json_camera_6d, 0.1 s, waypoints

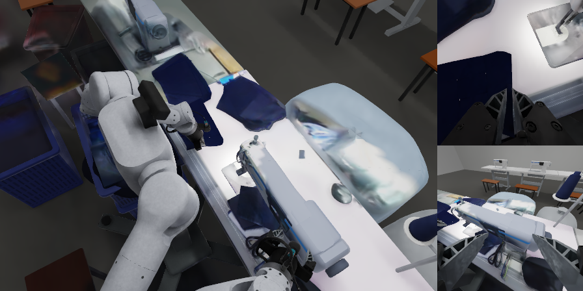R 206 263 815, 50 -24 83, 79 53 -32, 82. L -71 -4 1325, 33 42 85, 21 84 -50, 9. Camera 1180, 0 -52 -85
{"right": {"position": [0.206, 0.263, 0.815], "rotation": [0.363, -0.815, -0.451, 0.789, 0.527, -0.317], "gripper": 0.082}, "left": {"position": [-0.071, -0.004, 1.325], "rotation": [0.919, -0.344, -0.193, 0.210, 0.842, -0.497], "gripper": 0.009}}

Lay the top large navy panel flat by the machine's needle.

{"right": {"position": [0.206, 0.263, 0.815], "rotation": [0.363, -0.815, -0.451, 0.789, 0.527, -0.317], "gripper": 0.082}, "left": {"position": [-0.051, 0.033, 1.303], "rotation": [0.923, -0.342, -0.177, 0.210, 0.832, -0.514], "gripper": 0.000}}
